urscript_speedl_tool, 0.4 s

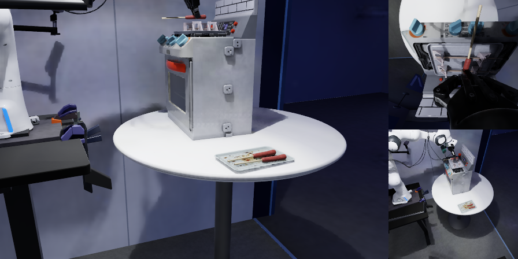R 9 -78 1263, 32 94 11, -29 -1 96, 12. Camera 367, 0 29 96, 100 0 0

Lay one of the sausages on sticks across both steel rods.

speedl(in_tool([0.011, 0.003, 0.031, 0.03, 0.01, 0.01]), a=5)
rq_move(218)
